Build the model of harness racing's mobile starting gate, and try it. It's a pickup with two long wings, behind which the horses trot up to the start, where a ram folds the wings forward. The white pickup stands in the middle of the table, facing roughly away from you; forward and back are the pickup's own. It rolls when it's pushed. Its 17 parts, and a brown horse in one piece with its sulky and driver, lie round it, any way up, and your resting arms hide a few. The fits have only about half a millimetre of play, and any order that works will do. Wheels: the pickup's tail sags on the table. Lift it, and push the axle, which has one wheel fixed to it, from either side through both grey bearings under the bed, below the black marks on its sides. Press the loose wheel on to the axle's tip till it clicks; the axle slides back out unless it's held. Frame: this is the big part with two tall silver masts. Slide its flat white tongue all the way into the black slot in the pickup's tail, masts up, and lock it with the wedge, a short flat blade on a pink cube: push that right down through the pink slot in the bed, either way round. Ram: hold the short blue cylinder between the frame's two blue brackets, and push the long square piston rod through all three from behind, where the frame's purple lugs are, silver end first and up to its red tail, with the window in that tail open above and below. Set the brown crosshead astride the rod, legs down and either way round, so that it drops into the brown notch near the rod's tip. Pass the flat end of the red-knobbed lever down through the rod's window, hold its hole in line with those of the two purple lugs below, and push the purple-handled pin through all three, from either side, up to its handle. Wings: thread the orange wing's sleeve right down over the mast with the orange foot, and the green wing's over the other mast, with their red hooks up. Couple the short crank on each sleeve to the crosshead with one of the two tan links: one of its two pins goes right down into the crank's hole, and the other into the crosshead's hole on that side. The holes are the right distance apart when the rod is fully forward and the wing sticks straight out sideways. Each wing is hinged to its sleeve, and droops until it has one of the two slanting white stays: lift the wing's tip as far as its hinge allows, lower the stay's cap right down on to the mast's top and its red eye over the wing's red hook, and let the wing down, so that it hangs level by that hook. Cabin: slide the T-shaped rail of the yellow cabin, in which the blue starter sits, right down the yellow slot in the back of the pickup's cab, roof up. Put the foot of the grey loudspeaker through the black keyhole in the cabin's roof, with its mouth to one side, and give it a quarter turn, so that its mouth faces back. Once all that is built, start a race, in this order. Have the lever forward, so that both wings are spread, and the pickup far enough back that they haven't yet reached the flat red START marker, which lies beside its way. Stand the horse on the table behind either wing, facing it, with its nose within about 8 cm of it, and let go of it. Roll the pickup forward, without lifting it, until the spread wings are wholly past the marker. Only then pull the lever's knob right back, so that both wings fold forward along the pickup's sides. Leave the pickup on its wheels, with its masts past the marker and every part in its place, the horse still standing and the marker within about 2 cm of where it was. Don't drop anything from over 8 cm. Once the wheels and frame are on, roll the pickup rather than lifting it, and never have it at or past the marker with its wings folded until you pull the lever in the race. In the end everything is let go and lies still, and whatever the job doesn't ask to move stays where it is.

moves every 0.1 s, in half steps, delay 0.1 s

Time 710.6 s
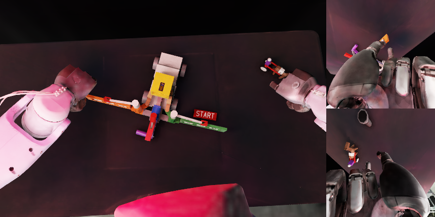C578 R596711307526595519552503415036e630614228 L443704304480598510519494598016e395629216

R527510497498506502500
R527510497498506500500
R524510499500506500500
R524512499500506500500
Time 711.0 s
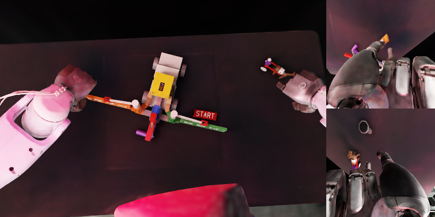C578 R602713306526595517548502413036e631615227 L443704304480598510519494598016e395629216

R525512497500506500500
R525510497500506500500
R524510499500506500500
R514506500
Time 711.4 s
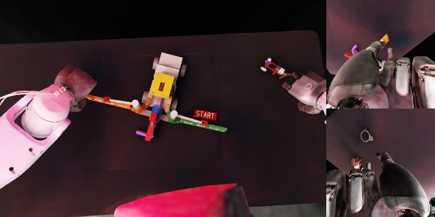C578 R607715306527595516544502410036e632616226 L443704304480598510519494598016e395629216

R512506498500504500500
R516508498
R516508498500504500500
R514506498
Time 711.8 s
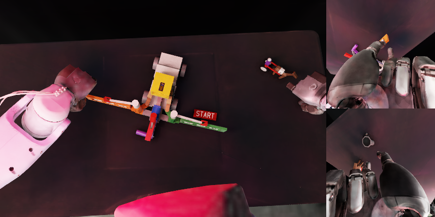C578 R610716306527595515542502409036e632617225 L443704304480598510519494598016e395629216

R514508500500504500500
R512508500
R510506499500502500500
R508506499
